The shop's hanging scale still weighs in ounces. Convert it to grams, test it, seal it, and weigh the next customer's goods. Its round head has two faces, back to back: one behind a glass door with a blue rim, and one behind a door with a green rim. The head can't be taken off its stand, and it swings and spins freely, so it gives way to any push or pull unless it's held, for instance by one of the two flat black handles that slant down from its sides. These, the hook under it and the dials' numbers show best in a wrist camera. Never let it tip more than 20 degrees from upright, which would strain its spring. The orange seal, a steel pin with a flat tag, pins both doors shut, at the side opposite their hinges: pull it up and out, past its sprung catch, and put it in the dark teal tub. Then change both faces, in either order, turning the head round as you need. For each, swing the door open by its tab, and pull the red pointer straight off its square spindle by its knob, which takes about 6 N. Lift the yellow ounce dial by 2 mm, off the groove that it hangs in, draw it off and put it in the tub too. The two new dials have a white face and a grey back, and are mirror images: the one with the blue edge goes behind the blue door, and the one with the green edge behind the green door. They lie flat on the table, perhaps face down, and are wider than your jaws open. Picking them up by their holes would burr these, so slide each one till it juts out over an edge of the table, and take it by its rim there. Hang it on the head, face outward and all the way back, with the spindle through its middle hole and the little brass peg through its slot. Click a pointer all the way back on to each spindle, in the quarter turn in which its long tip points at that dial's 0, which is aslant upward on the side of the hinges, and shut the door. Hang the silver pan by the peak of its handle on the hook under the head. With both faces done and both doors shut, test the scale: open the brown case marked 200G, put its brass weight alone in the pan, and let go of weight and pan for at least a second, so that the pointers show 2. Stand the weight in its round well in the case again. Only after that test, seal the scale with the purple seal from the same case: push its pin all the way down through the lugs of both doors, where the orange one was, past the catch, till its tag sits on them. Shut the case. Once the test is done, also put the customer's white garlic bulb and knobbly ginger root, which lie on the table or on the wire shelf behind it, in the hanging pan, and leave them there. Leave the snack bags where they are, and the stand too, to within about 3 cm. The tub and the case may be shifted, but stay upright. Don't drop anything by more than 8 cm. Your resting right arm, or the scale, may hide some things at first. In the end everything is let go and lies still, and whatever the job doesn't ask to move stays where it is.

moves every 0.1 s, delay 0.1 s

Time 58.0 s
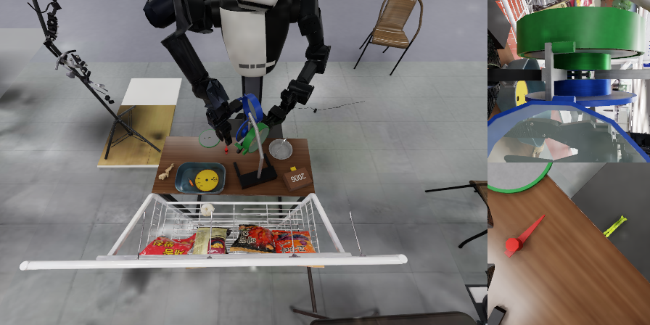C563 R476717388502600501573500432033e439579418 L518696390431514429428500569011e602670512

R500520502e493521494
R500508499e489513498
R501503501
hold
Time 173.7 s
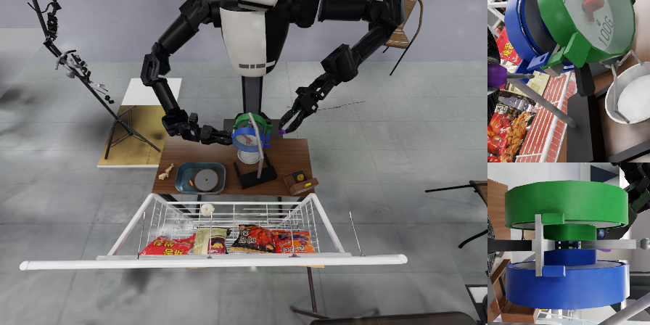C563 R492695381599505484484500401011e401649454 L540666374432549445573552456021e641605467

L488487507474528485490e499502497
L484492504474528485490
L479498499477524489490
L479504495481519491490
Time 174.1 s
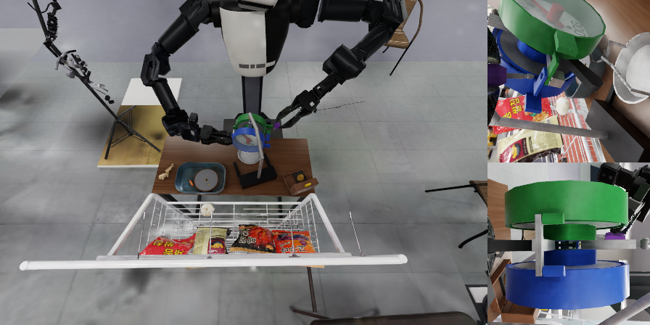C563 R492695381599505484484500401011e401649454 L534662376422545457554514417021e640605465

L483507496487513494490
L488505495492508496490
L495503497496503498490
hold
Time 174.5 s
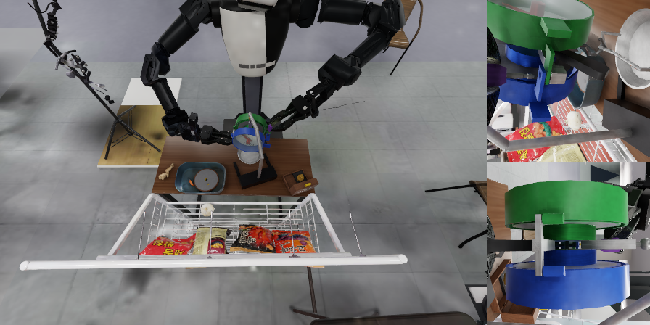C563 R492695381599505484484500401011e401649454 L528665375419544462543500410021e637606459

hold
hold
hold
hold
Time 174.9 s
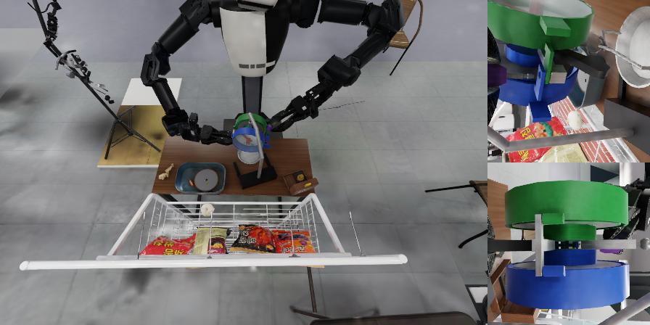C563 R492695381599505484484500401011e401649454 L529665375419544462543500410021e637606459

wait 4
L500502501501501501490
L500503502
L500506501
L500507501
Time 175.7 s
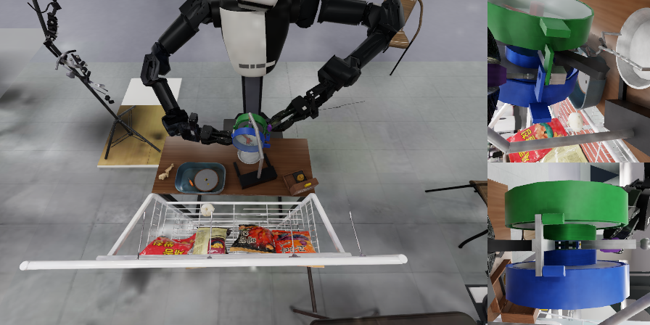C563 R492695381599505484484500401011e401649454 L529665375419544462542500409021e637606459

L500508500
L499507499
L499504500
hold
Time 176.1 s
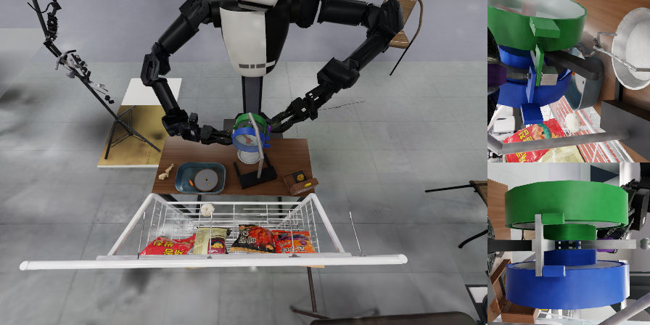C563 R492695381599505484484500401011e401649454 L529668375419544462542500409021e637607458

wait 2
L500505500
L500508500
L500512500
L500512500
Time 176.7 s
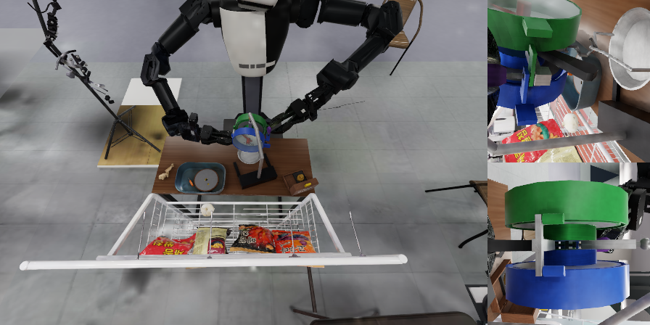C563 R492695381599505484484500401011e401649454 L529670375418544462542500409021e637608458

L499512500
L499511500
L500507500
L500503500
